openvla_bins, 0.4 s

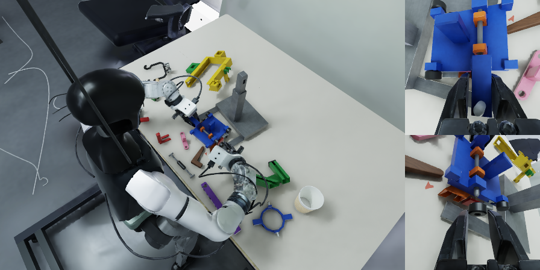R 76 43 890, -29 -49 82, 51 -81 -30, 21. L -28 -45 940, 57 65 50, -68 71 -16, 21. Camera 824, 0 -52 -85

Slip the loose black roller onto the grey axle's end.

124 126 130 128 128 128 0 128 128 128 128 128 128 0
